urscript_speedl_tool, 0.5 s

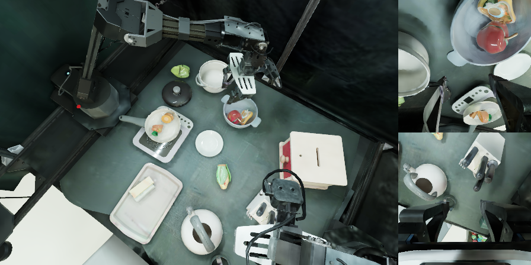R 134 503 -62, 1 100 0, 99 -1 -15, 47. L 94 626 364, -21 97 -12, 19 -7 -98, 54. Camera 730, 0 94 35, 100 0 0

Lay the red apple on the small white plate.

speedl(in_tool([0.000, 0.000, 0.000, 0.00, 0.00, 0.00]), a=5) # right
rq_move(69) # right
speedl(in_tool([0.070, 0.056, 0.017, -0.05, -0.13, 0.02]), a=5) # left
rq_move(33) # left
